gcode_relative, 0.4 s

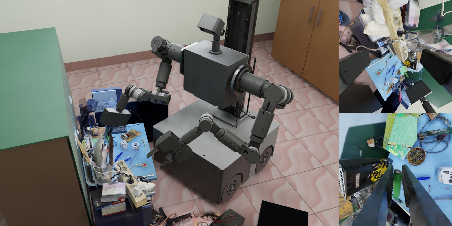R 569 -332 141, 45 -19 -87, -88 7 -47, 11. L 585 88 224, 55 -50 -67, 49 -45 74, 86. Base. Camera 1393 987 1324, -58 -58 -56, -71 71 0

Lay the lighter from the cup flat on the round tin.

T1 G91 G1 X-19.2 Y-30.7 Z-41.6 A19.5 B13.2 C-20.0 S0.0
T2 G91 G1 X0.0 Y0.0 Z0.0 A0.0 B0.0 C0.0 S86.0
